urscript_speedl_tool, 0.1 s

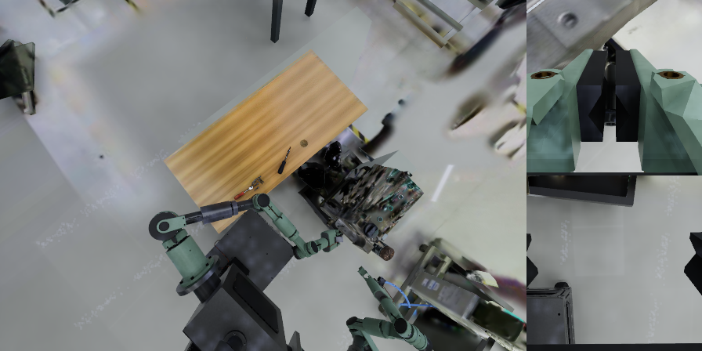R 563 1052 -393, 17 97 19, 72 1 -69, 75. L 442 1099 -203, 66 75 2, 4 -2 -100, 5. Camera 1191, 0 99 14, 100 0 0

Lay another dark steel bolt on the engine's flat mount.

speedl(in_tool([0.000, 0.000, 0.000, 0.00, 0.00, 0.00]), a=5) # right
rq_move(0) # right
speedl(in_tool([0.066, 0.005, -0.058, 0.05, 0.10, 0.08]), a=5) # left
rq_move(255) # left
